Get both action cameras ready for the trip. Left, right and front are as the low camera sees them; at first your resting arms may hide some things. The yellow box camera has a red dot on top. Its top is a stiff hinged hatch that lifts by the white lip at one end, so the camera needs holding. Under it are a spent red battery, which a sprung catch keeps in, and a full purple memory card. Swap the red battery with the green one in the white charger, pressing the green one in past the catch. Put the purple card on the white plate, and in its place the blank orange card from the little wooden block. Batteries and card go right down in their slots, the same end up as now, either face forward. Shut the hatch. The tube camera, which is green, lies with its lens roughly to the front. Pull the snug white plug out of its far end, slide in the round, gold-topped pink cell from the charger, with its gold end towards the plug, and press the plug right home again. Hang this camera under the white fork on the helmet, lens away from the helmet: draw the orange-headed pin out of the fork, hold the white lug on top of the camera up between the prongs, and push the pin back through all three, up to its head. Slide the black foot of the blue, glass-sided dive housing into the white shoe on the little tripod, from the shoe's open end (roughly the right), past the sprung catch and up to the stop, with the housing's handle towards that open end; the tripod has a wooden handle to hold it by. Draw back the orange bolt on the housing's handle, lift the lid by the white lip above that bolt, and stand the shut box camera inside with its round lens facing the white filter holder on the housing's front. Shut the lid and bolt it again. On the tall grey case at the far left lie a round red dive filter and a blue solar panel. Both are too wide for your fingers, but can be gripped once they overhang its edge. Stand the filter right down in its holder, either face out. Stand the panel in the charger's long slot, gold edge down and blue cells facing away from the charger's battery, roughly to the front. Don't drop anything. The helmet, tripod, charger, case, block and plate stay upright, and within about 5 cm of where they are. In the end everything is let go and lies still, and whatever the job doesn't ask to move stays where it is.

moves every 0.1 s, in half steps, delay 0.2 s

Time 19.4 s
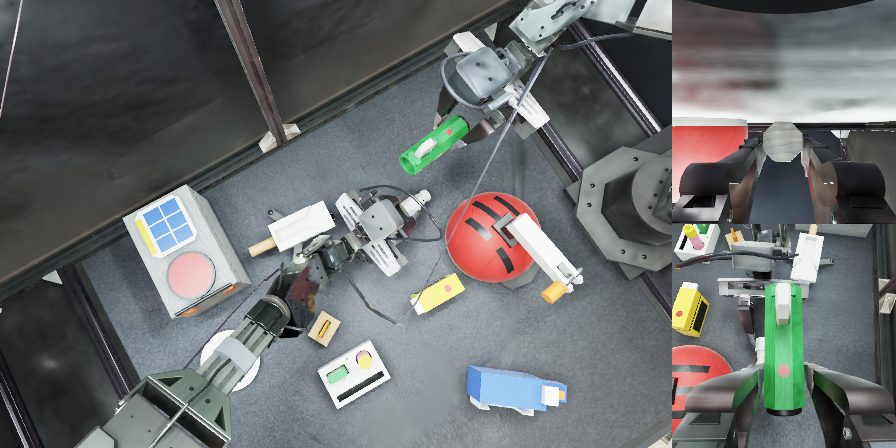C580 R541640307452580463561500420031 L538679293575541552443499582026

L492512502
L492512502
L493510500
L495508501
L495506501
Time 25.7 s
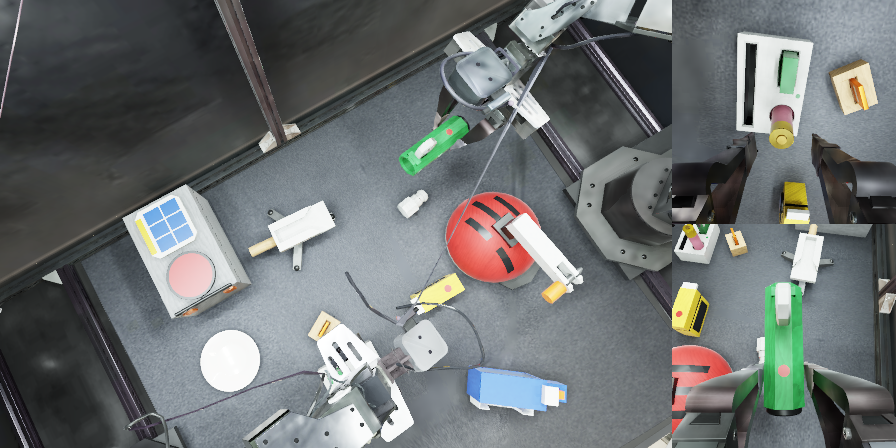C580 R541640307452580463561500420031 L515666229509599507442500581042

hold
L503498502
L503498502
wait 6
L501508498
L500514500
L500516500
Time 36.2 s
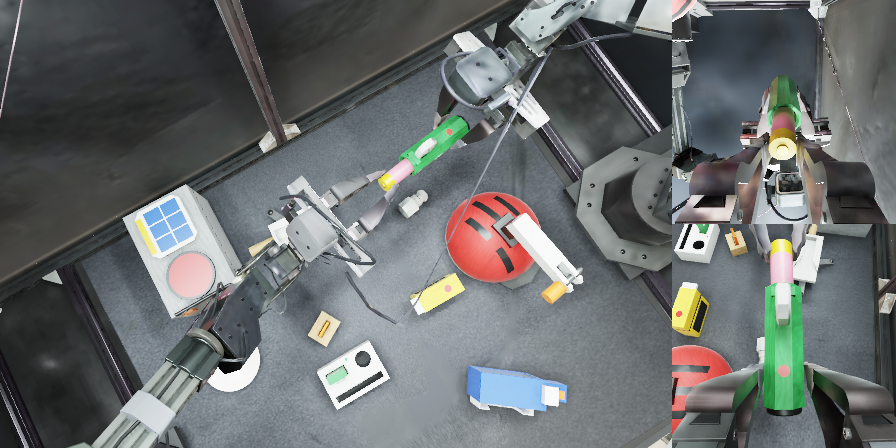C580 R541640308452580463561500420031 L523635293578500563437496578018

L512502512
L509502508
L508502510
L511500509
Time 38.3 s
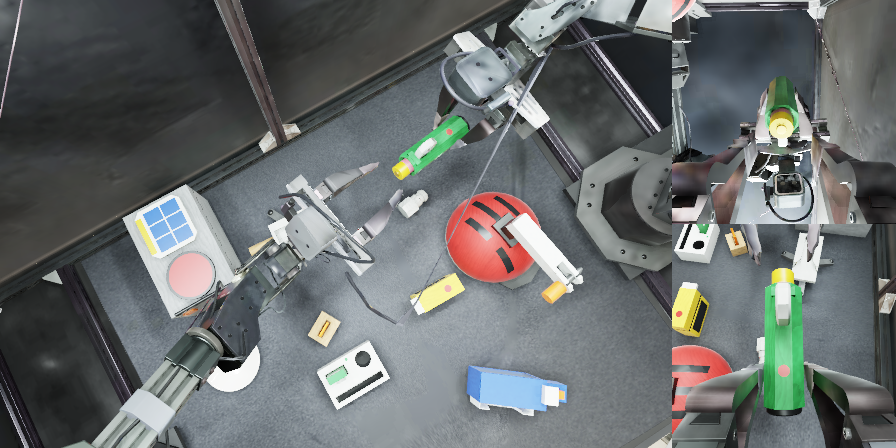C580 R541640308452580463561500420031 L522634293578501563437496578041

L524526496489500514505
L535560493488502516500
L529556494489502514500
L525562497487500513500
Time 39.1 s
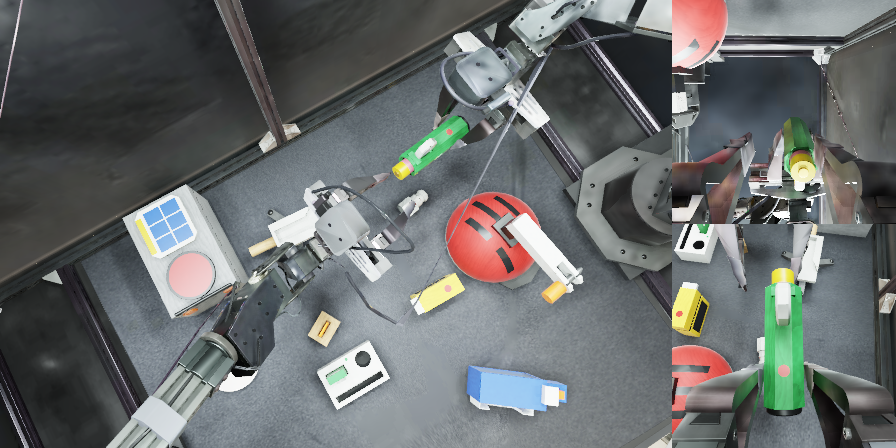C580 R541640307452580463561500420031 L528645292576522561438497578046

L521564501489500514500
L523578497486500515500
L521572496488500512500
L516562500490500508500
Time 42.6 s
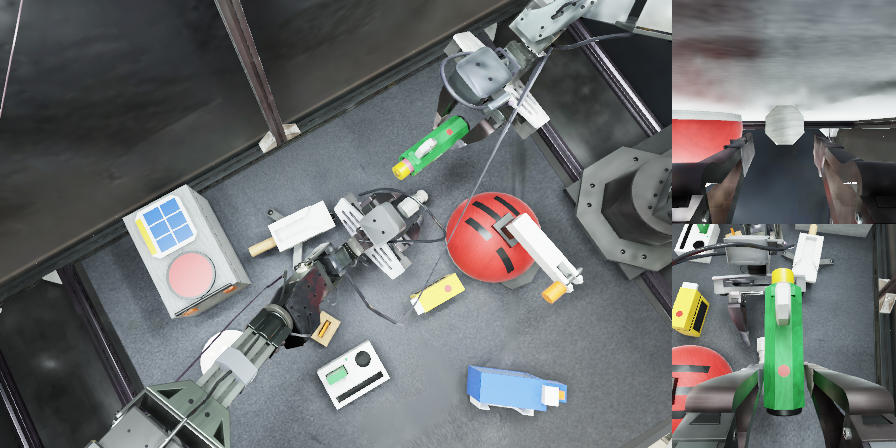C580 R541640307452580463561500420031 L537677293571542557438499578046

L502514504
L502510501
L502504501
L499506502
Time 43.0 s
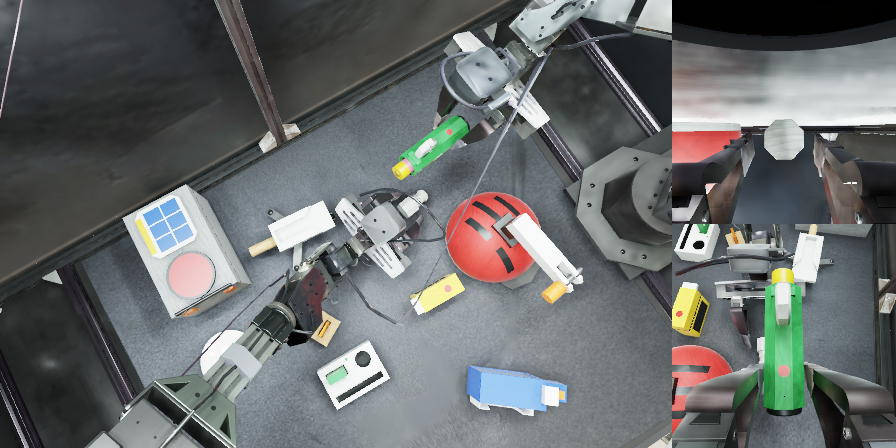C580 R541640307452580463561500420031 L537680294571542557438499578046

L500504500
L500504500
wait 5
L500500500498498499460
L500500500498498499460
L501500498500500500468
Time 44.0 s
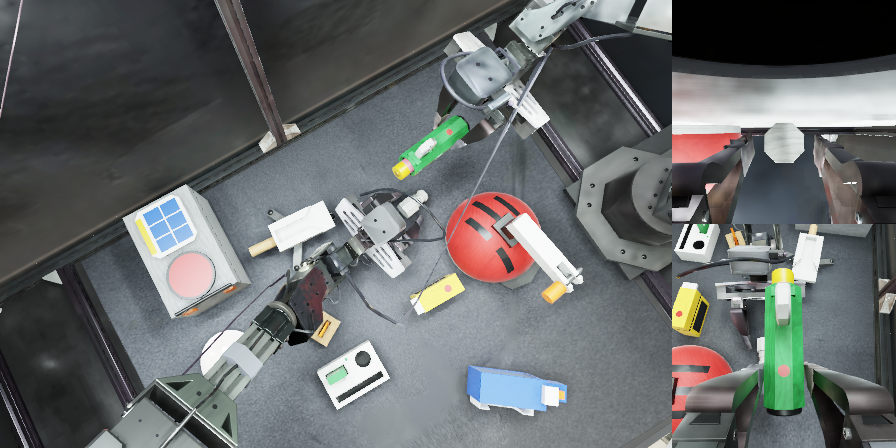C580 R541640307452580463561500420031 L537680294571542557438499578046

L500502500500500500474
L500500500500500500474
L500500500500500500474
L482460499
L464420494498498503490
L438388486499498506490
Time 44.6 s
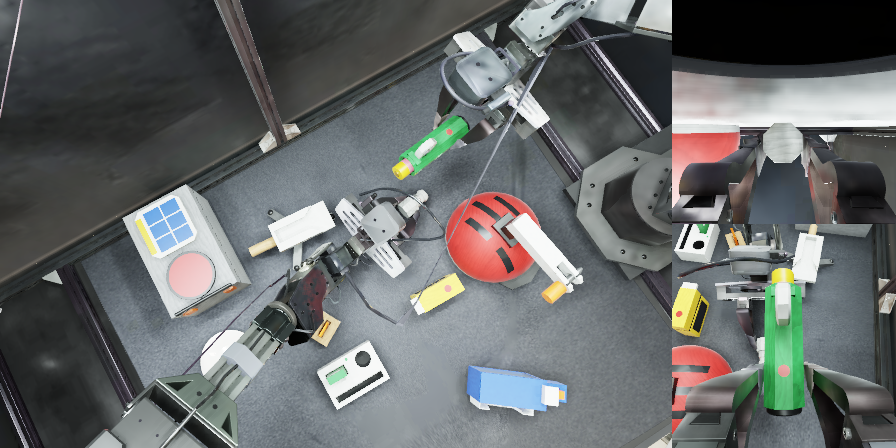C580 R541640307452580463561500420031 L537680294571542557437500578026

L418382481499498509490
L407390476498498511490
L407394472498498511490
L409396468499500513490
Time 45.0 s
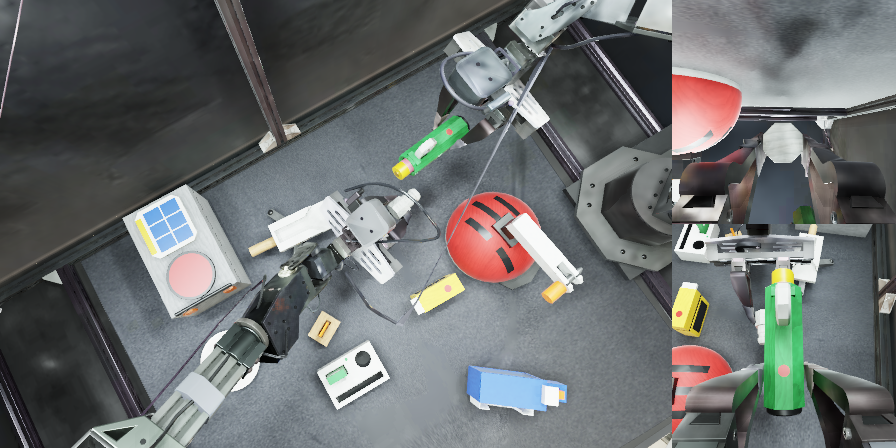C580 R541640308452580463561500420031 L529663290569545556437500578026

L408400467499502513490
L429400485503502514490
L450404502505502515490
L491444515504502512490
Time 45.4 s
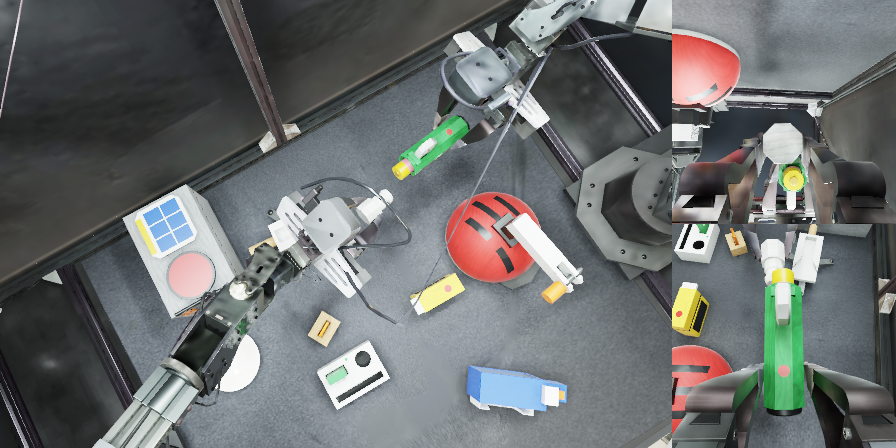C580 R541640308452580463561500420031 L516644285567550555437500577027

L515472525506502509490
L527496526504502505490
L529510522
L518506516
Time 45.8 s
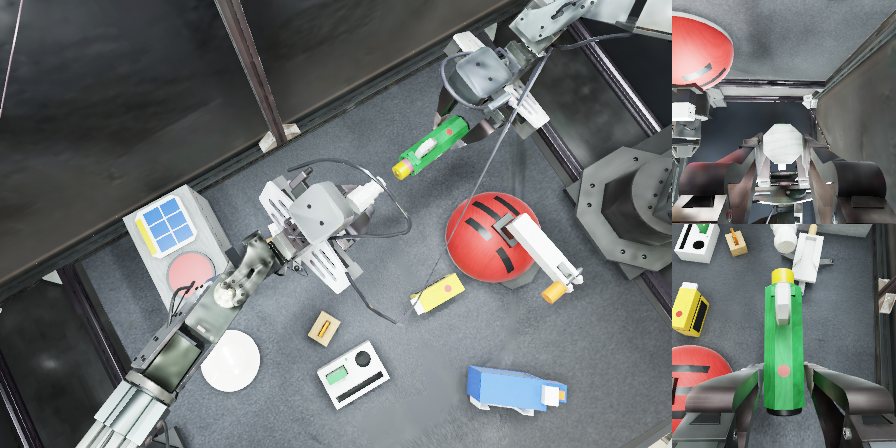C580 R541640308452580463561500420031 L514634287566552555438497578027

L512504514
L510504518
L513502517
L513504517
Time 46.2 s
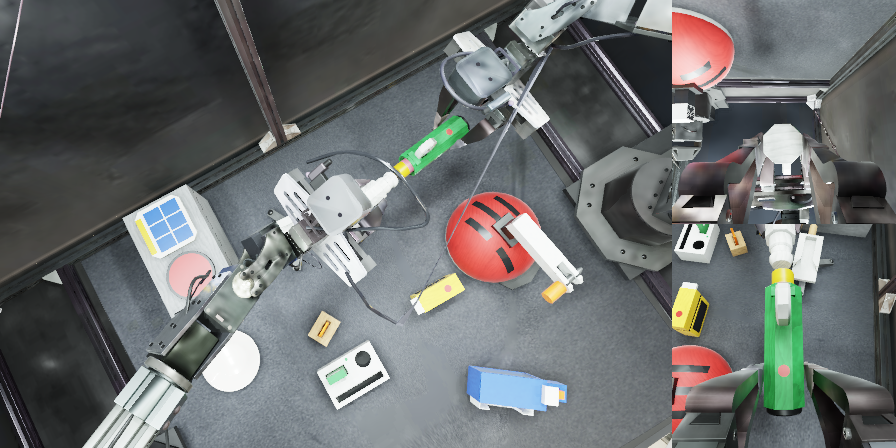C580 R541640308452580463561500420031 L518635289566552554439496579027

L513504517
L513504517
L509502512
L504500509
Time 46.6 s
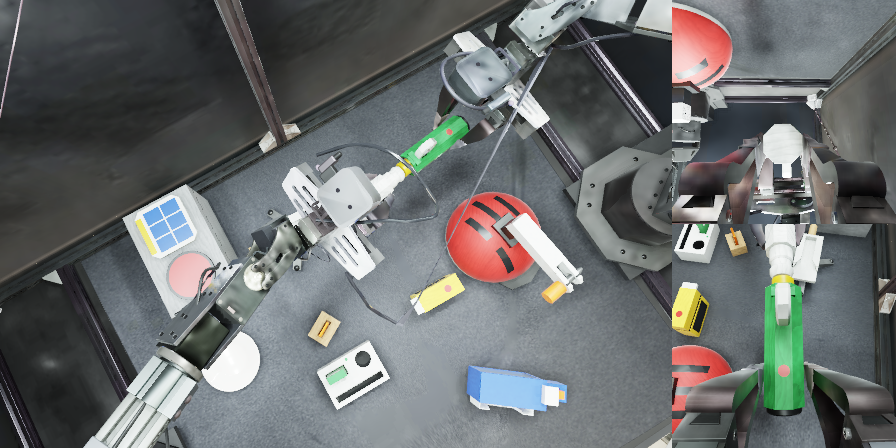C580 R541640308452580463561500420031 L520636290566552554439496579027

L500500507
L499502509
L499502509
L499500506
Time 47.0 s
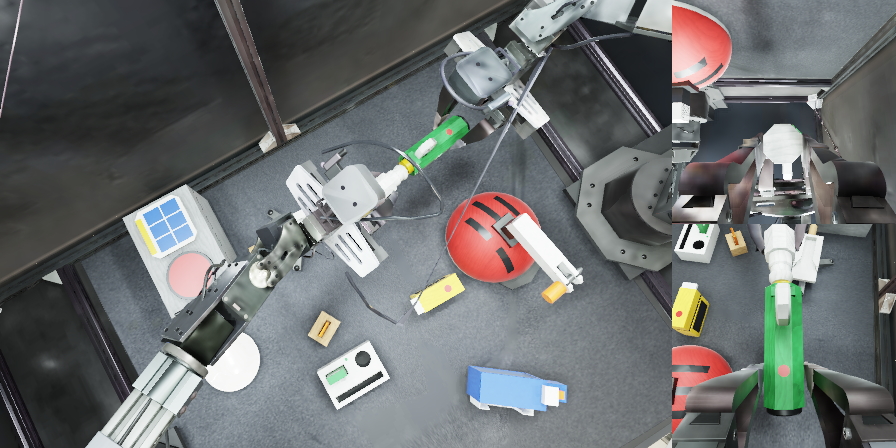C580 R541640308452580463561500420031 L521636291566553554439496579027

L499498506
hold
hold
hold
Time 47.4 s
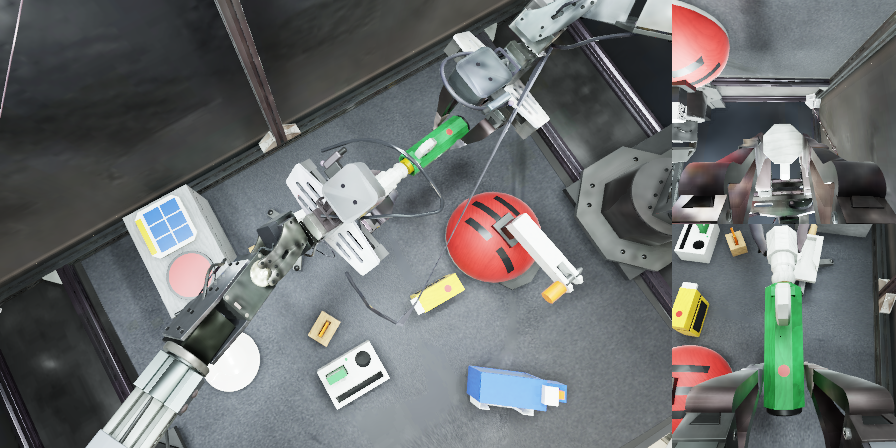C580 R541640308452580463561500420031 L521636292566552554438496578027

hold
L498500508499500497490
L496498514500500496490
L503502514
L509502512
L516502508501502498490
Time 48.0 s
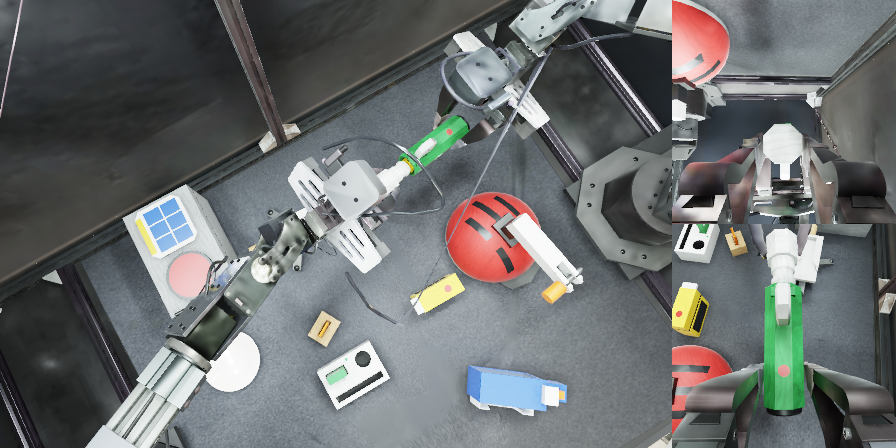C580 R541640308452580463561500420031 L522636293567551554438497579027

L515502507
L518500509
L517502510
L517500510
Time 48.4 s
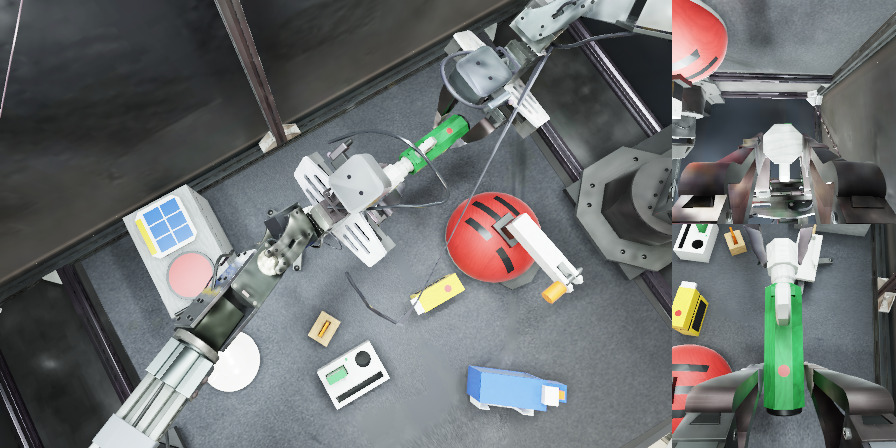C580 R542640308452580464560500420031 L524636295567551554438497579027

L512500507
L509500508
R499500497 L514500508
R499500495 L516498508
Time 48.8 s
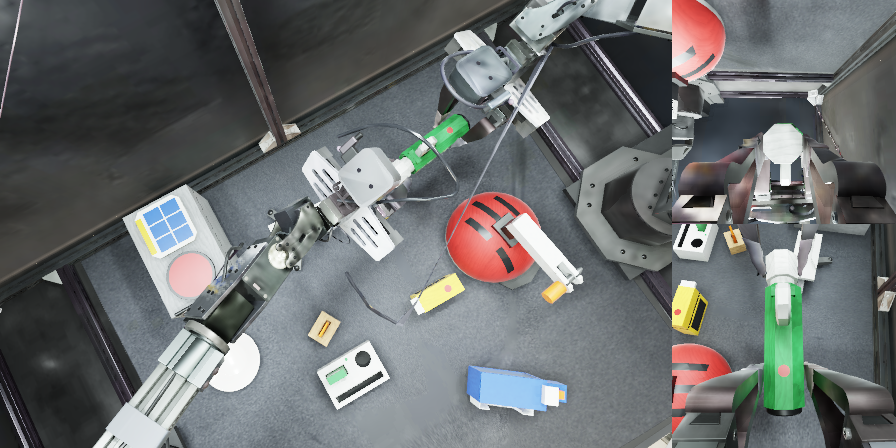C580 R542640308452580464560500420031 L526637296567551554439497579027

R498498492 L516500508
R499500495 L511500505
R497498493 L509500501
R496496491 L505498499
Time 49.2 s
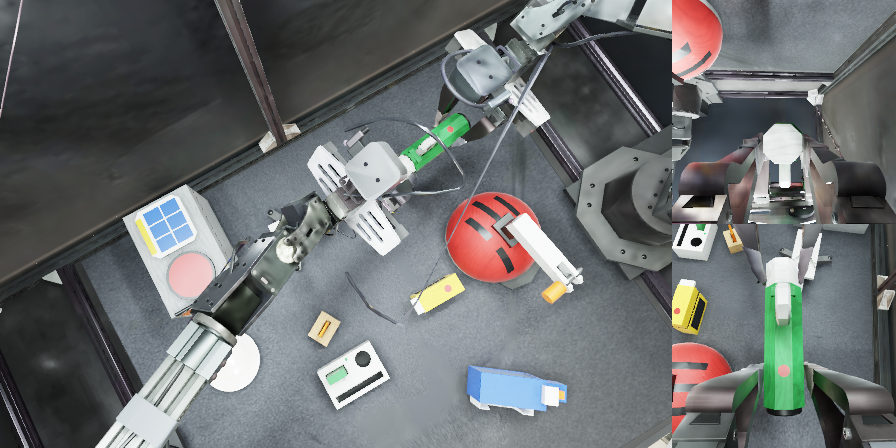C580 R542641309452580464560500420031 L528637298567551554438497579027

R496498491 L507496497
R496496491 L507496497
R496496491 L505496499
R496498491 L507496497
R495498490 L505496499
R496496491 L505496499
R495496485498496503490 L505496499500500500518
R494498482 L507496497500502500518
R511496486499500502490 L478496486500500500514
R531500500502508501490 L448494473
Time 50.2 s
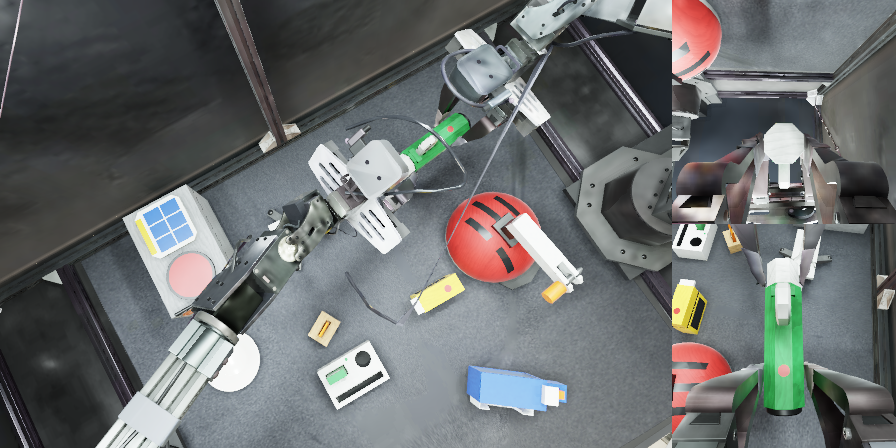C580 R542640308452580463560500420031 L529637298567551554438497579035

R531496510502510501490 L442490476498496499500
R534494486502522501490 L463490465495496501500
R538496460501530498490 L484494450492496505500
R533496454503526499490 L495498450494500506500
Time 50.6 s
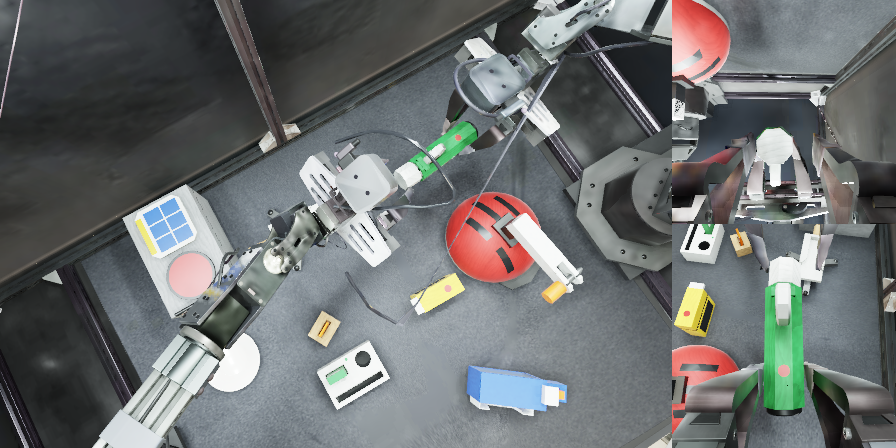C580 R544640305451579464560500420031 L526637294568551553440497580043

R533496450504526500490 L510500441493502507500
R537498447504534500490 L517502438492500509500
R530498458504526500490 L512502449495500509500
R532498456504526500490 L514502446497502510500
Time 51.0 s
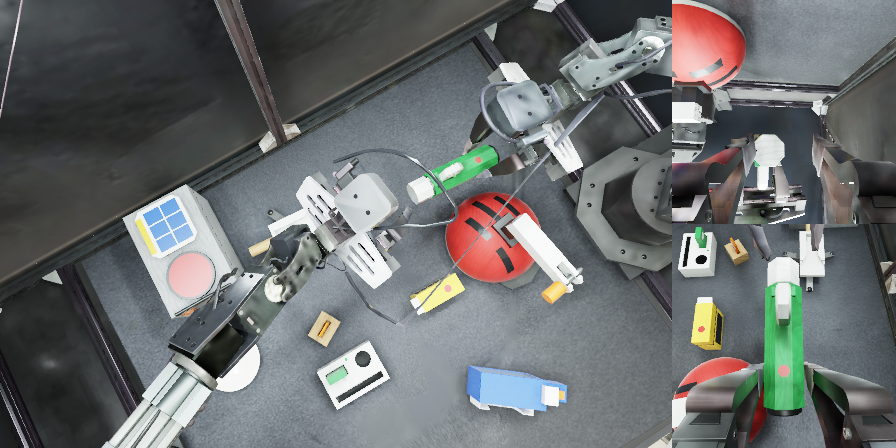C580 R551638296445579473541498409031 L525637286565556552437501578043

R534500455504534500490 L514506443495500511500
R527498460506524501490 L510504452497500510500
R528498458508522502490 L513504447499502509500
R533500461507532500490 L513504445499498509500
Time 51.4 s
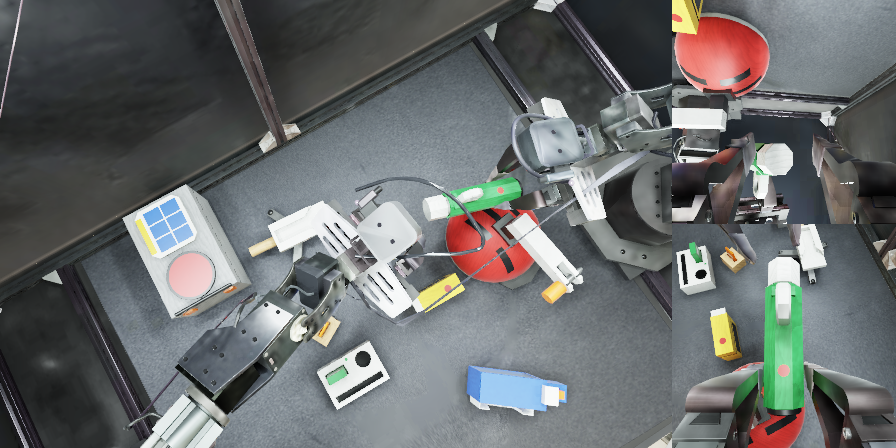C580 R557637285441579483523496403031 L529637277562560550437502577043

R526500465508522502490 L509504454500498507500
R527498460511522502490 L513502447505502508500
R527500460511532502490 L513504445503500507500
R520500463511520502490 L509504454503500507500
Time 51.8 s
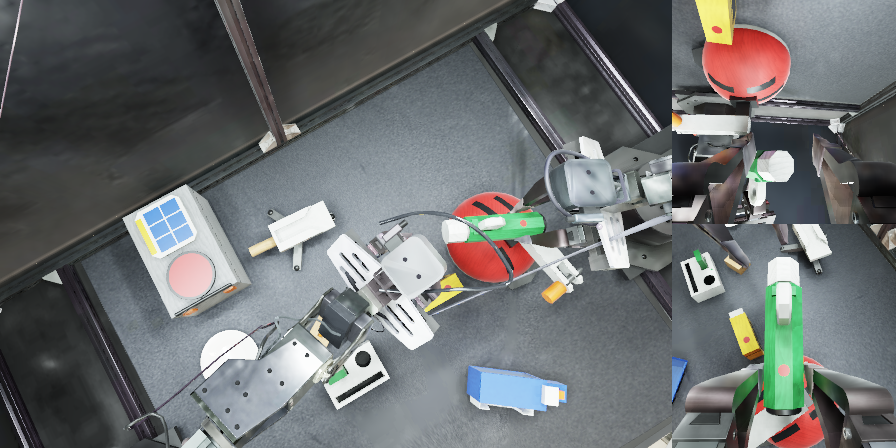C580 R563637276440580492505494400031 L533638268560563549436501577043

R522496464512520503490 L514504450506500506500
R526494465510532503490 L513506447504498505500
R521492466509522505490 L511504455507502504500
R525490463509522505490 L513502452508504502500
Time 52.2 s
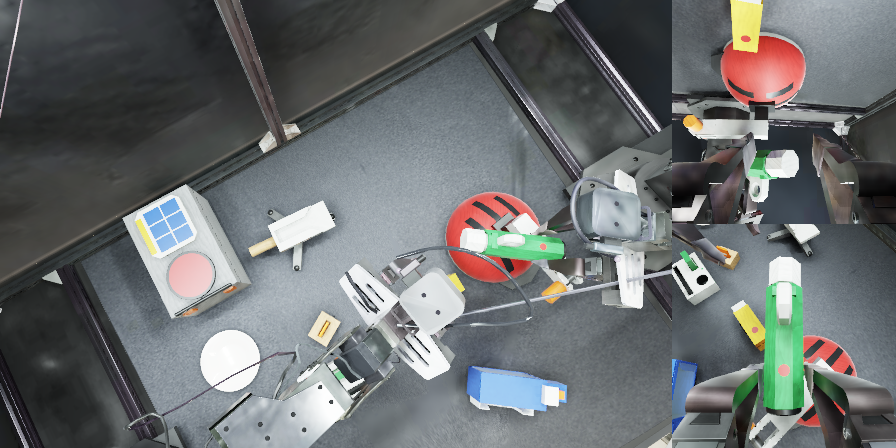C580 R569638268442581504486494401031 L537638260558564550434500575043

R527494463507530504490 L513504447507502500500
R520492468506520506490 L509506459506502501500
R523494467507520507490 L517506449507504500500
R530494462506530506490 L517506445508504498500
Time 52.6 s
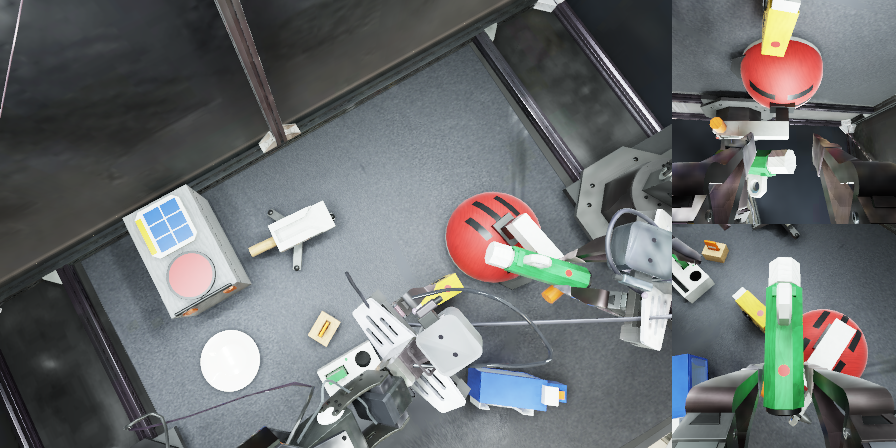C580 R577638260444582513470496405031 L541638251559562552434499575043

R544500452506532506490 L527514437508506498500
R547500449504532505490 L536524433508510498500
R548500452504534505490 L549526455508508495500
R549502450504534505490 L560528471508508495500
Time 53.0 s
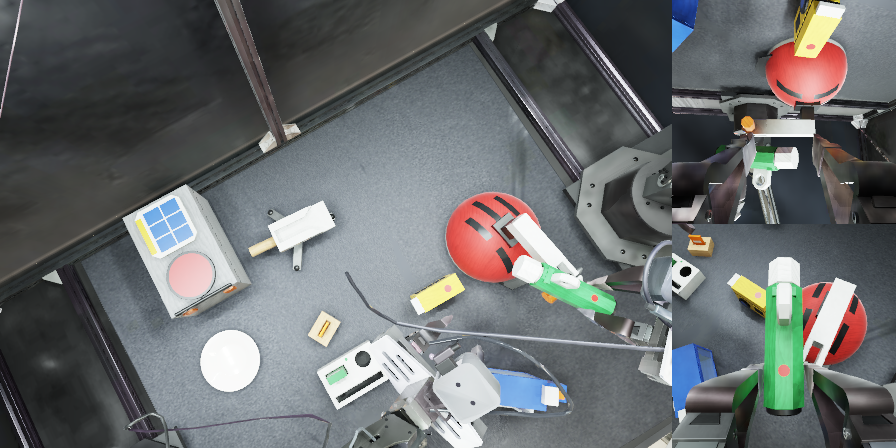C580 R585639253448582524453496412031 L546638241562559552435500576043

R549502450504534505490 L560534506508506498500
R549502450504534505490 L559530529507504500500
R546514451502534504490 L553530544
R545524453502532504490 L548530552
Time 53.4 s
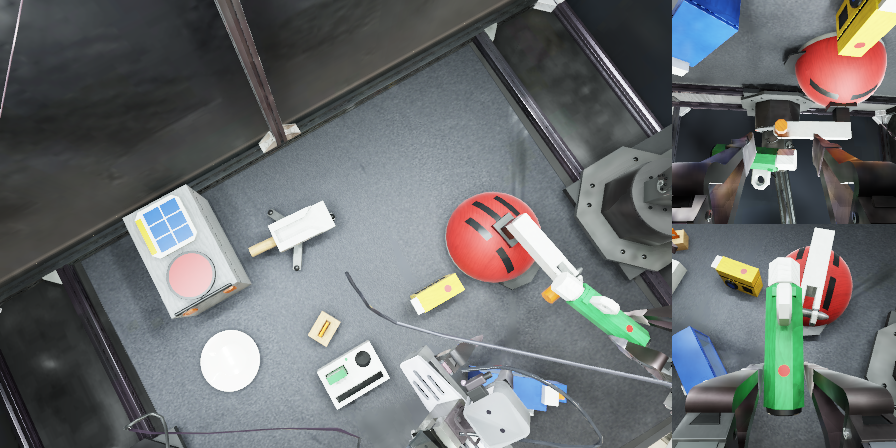C580 R596641244455582535435497424031 L557643237566555551438501579043

R528520466501522505490 L528522545
R513538482502512504490 L523516540
R502558492501508503490 L522514537
R498576499501506503490 L526518537
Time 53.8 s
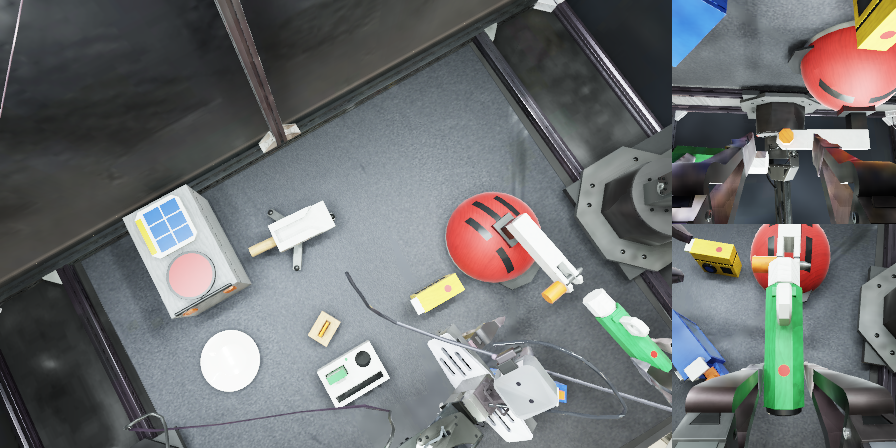C580 R605645236462582542423497436031 L566648242566554551439500579043

R495556504 L516512531
R481544516499502502490 L515506533
R470538526496502500490 L515502533
R462534531495502501490 L516502531
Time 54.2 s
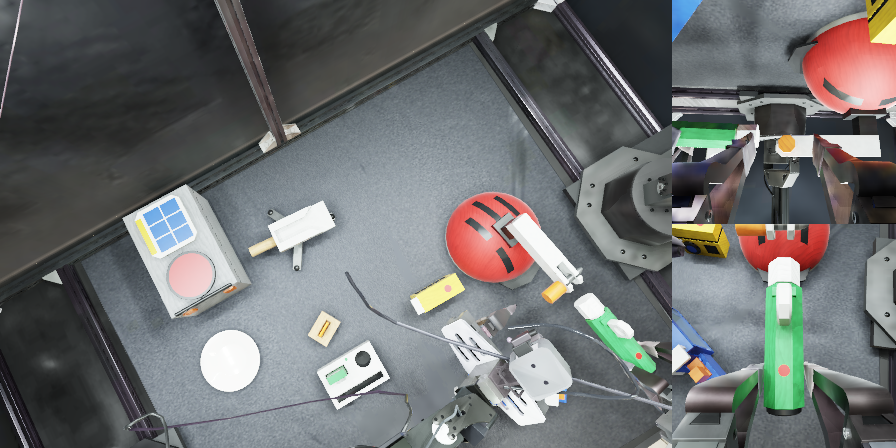C580 R607655235464583542421497438031 L570650246566555551439500579043

R466522526 L508502529
R468508525497502501490 L507498523501496498492
R468498525 L507500519500496500492
R467494524 L508496517
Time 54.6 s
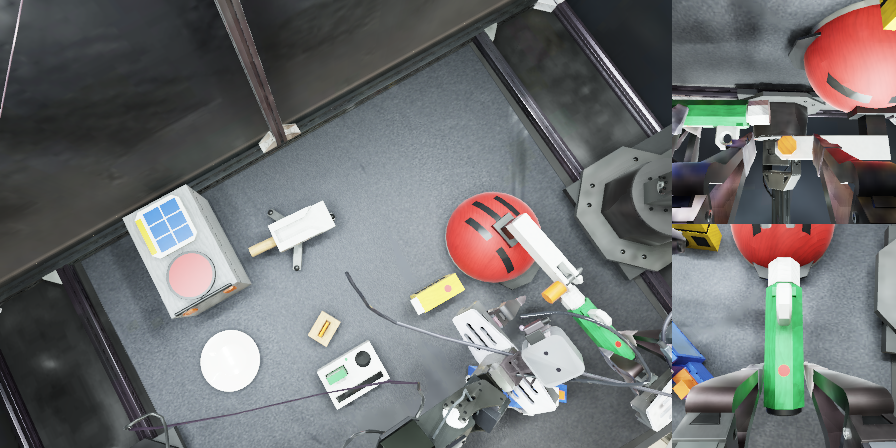C580 R604662238466586539421497439031 L575651249567554551439500579042

R469494523499500502490 L505498515502498501500
R470494522 L504496512
R472494523 L506496513
R472496523501498503490 L507498511502502501500
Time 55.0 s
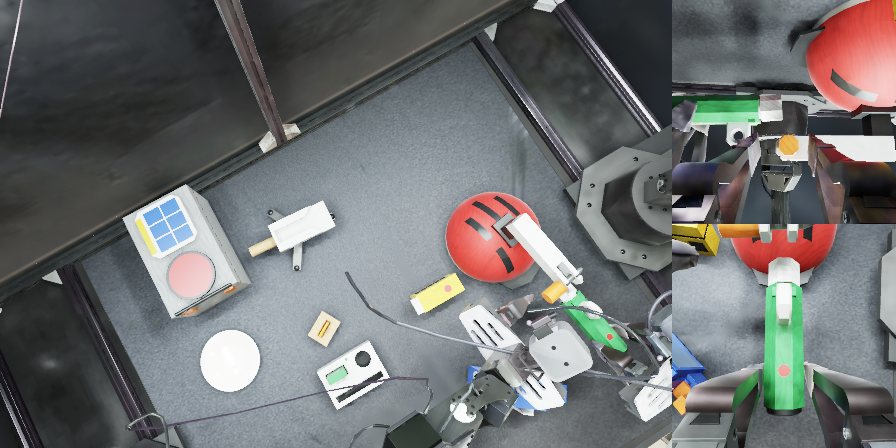C580 R602662241468587538420497440031 L577651250566554551438501579036

R473496521 L503496511
R479496515 L498496511
R481496512 L495494511
R484496511 L495494511
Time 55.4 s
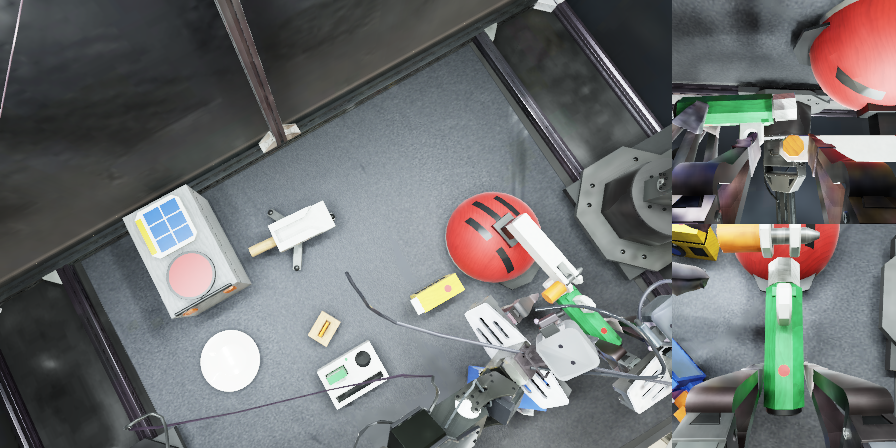C580 R600662243469588537421497439031 L578651250567555551439500580036

R484496511 L494494513
R482496510 L494496513
R488498509 L494498510
R492498505 L496498507
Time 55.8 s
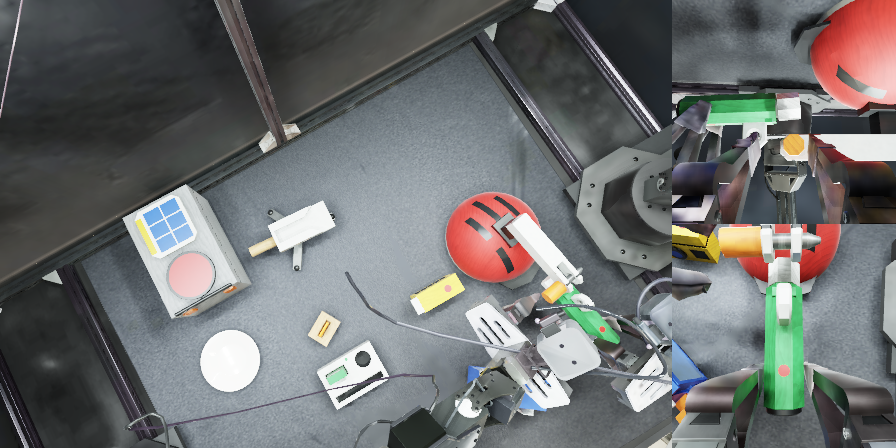C580 R599662243468587537421497439031 L579651250567554551440500580036

R496498502 L498498503
hold
hold
hold
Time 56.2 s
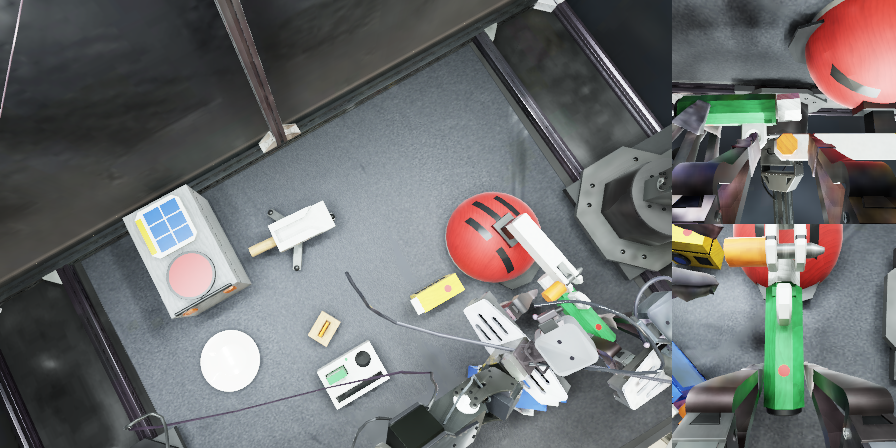C580 R598661244467587537421496439031 L578651252566554551439500579036

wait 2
R499494502501502498490 L507498507
R498488503 L513498513
R496484502499504497490 L515502514
R498488496 L510504511
R497492498 L510506506500498500500
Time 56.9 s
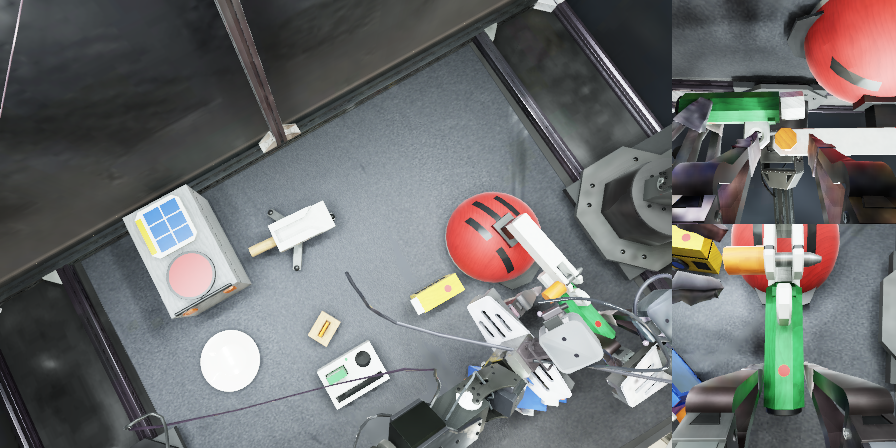C580 R597660245468586539421498439031 L579650253567554551439499580036

R495496501 L512506507
R493496507 L515504509
R494498510500500500490 L514504511
R495500509 L511504509
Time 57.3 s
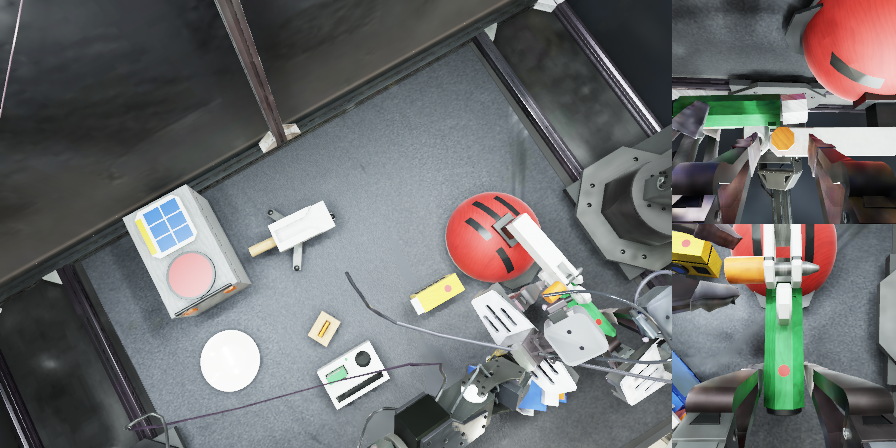C580 R597659246469587539420498440031 L581650255566554552439499579036

R497502505 L506504506
L503504502
L502504501
hold
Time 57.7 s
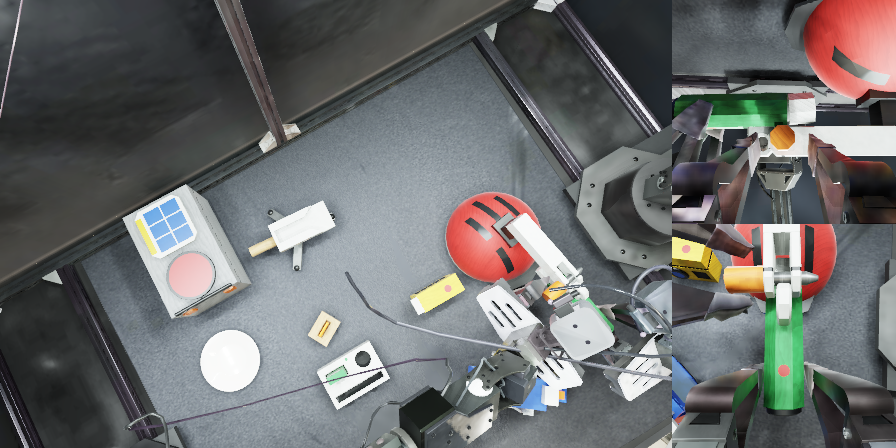C580 R596659247468587539420498440031 L582650256566554552439499579036

hold
L500504500
hold
hold
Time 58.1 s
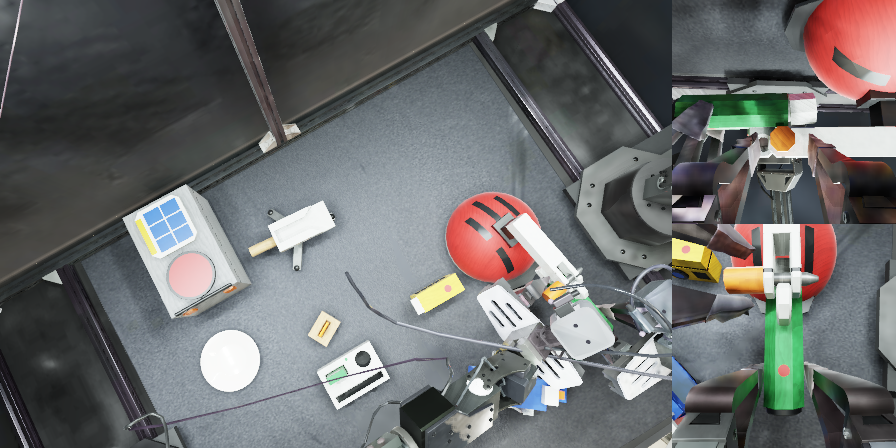C580 R596659247468587539420498440031 L582650256566554552439499579036

hold
L501500498500500500464
L501500498500500500464
L495496485500500500479
L489490472500502500485
